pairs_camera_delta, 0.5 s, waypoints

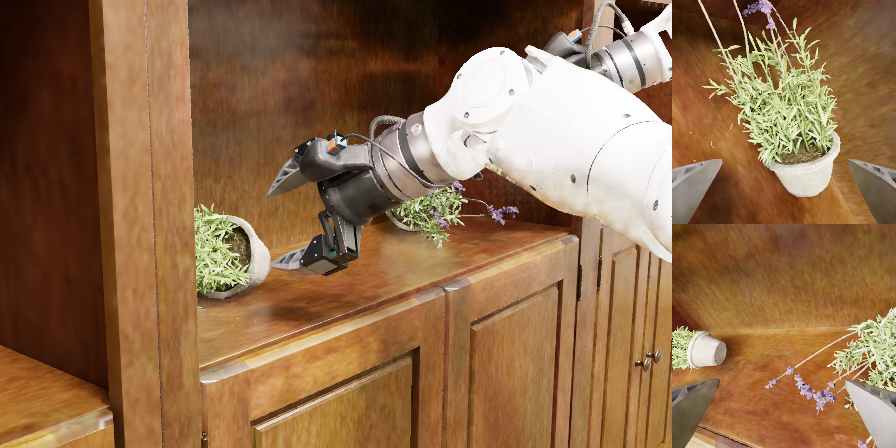R 230 -136 1184, -90 39 18, 27 20 94, 87. L -60 3 926, -76 37 53, -7 -86 50, 86. Camera 284, 0 -98 -19

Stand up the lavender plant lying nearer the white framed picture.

L: position x=-29 y=-7 z=+26 rotation rx=+7.8 ry=-6.5 rz=-9.1
